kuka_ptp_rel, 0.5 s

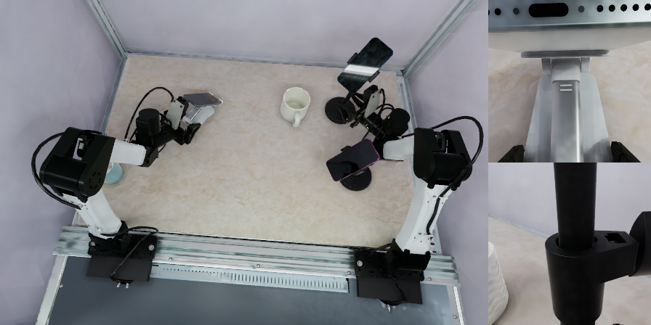R joints 0 136 64 71 -44 -1, 538 -287 86, 73 69 -2, 69 -73 -1, 60. L joints -11 109 39 42 21 9, 429 254 54, 73 -52 -45, -56 -82 3, 67. Camera -39 38 883, 36 2 -93, 7 -100 1

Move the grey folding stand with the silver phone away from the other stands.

R: PTP_REL {A1 0.09, A2 0.00, A3 -0.15, A4 0.11, A5 0.29, A6 -0.04}
R: GRIP(42.2)
L: PTP_REL {A1 5.79, A2 6.52, A3 3.72, A4 3.95, A5 -14.94, A6 -6.04}
L: GRIP(26.2)
